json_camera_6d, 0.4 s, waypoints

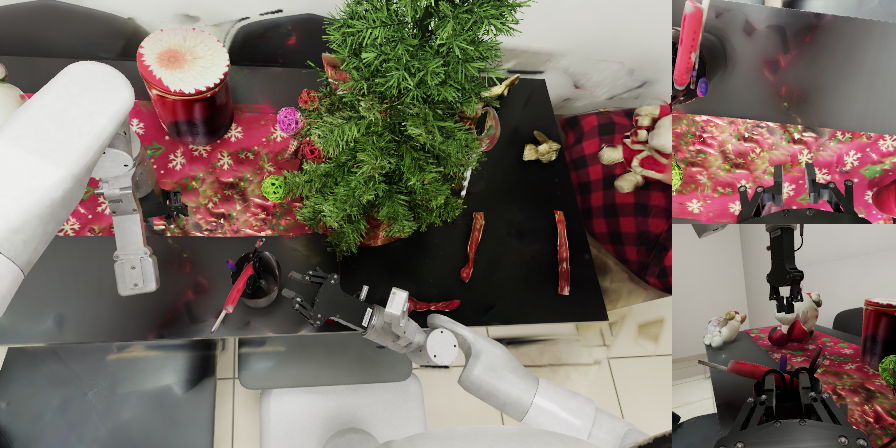R -66 101 721, -89 -43 -16, 35 -86 38, 23. L -272 -8 682, -13 35 93, -97 17 -20, 21. Camera 861, 13 -35 -93
{"right": {"position": [-0.066, 0.101, 0.721], "rotation": [0.299, -0.284, -0.911, 0.347, -0.857, 0.382], "gripper": 0.023}, "left": {"position": [-0.272, -0.008, 0.682], "rotation": [0.225, 0.921, -0.317, -0.966, 0.168, -0.197], "gripper": 0.021}}

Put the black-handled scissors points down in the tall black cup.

{"right": {"position": [-0.043, 0.108, 0.719], "rotation": [0.293, -0.284, -0.913, 0.350, -0.856, 0.379], "gripper": 0.022}, "left": {"position": [-0.272, -0.008, 0.682], "rotation": [0.226, 0.921, -0.318, -0.966, 0.169, -0.197], "gripper": 0.022}}
